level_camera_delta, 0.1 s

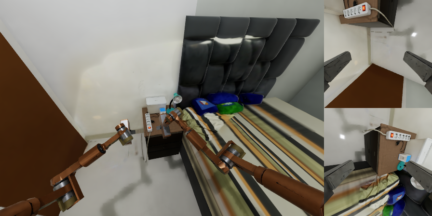R 10 654 559, -12 86 49, -21 -51 83, 84. L -245 653 498, -12 86 49, 21 51 -84, 84. Base. Camera 938, 0 62 78, 100 -1 0

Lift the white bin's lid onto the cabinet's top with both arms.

R500500500 L500500500500500500500 B510500499
